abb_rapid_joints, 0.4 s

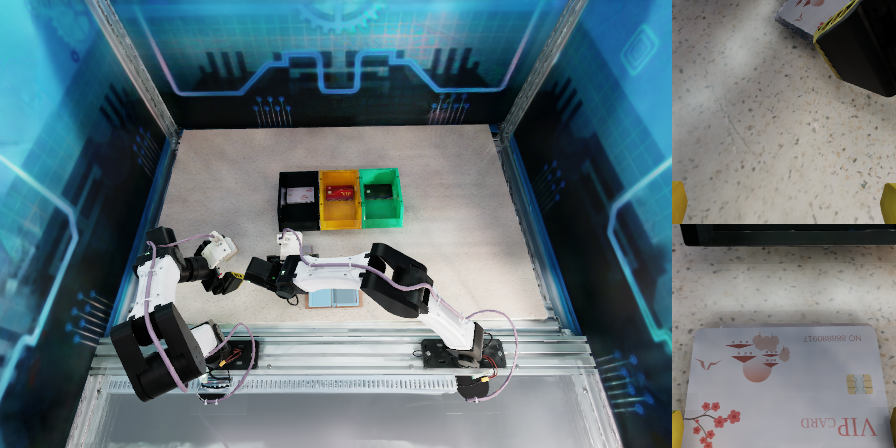R joints 73 130 94 -36 42 64, 252 124 29, 70 1 -71, 3 -100 1, 84. L joints 25 65 33 -48 44 76, 212 279 82, 40 -57 -72, -82 -58 1, 80. Camera -166 0 942, 50 1 -86, 0 -100 -1
T_ROB_R: MoveAbsJ [72.9,130.4,94.0,-36.3,42.4,64.5], vmax, fine, tool0;
T_ROB_R: g_MoveTo 84.2;
T_ROB_L: MoveAbsJ [25.5,65.2,32.5,-48.2,43.7,76.1], vmax, fine, tool0;
T_ROB_L: g_MoveTo 79.6;

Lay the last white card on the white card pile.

T_ROB_R: MoveAbsJ [72.2,132.6,96.4,-36.0,43.8,64.4], vmax, fine, tool0;
T_ROB_R: g_MoveTo 80.9;
T_ROB_L: MoveAbsJ [25.5,65.2,32.5,-48.2,43.7,76.0], vmax, fine, tool0;
T_ROB_L: g_MoveTo 79.9;
